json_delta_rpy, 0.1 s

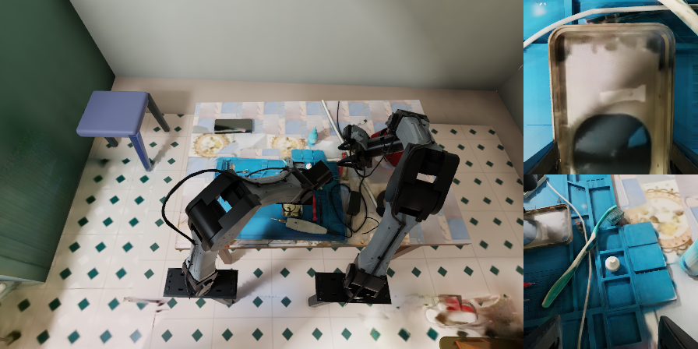R 390 -206 114, 13 75 -65, 98 -17 -1, 59. L 283 -51 33, 38 1 -93, 1 -100 0, 67. Camera -92 36 865, 47 2 -88, 3 -100 -1

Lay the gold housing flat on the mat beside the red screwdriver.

{"right": {"grip": 0.62}, "left": {"grip": 0.82}}
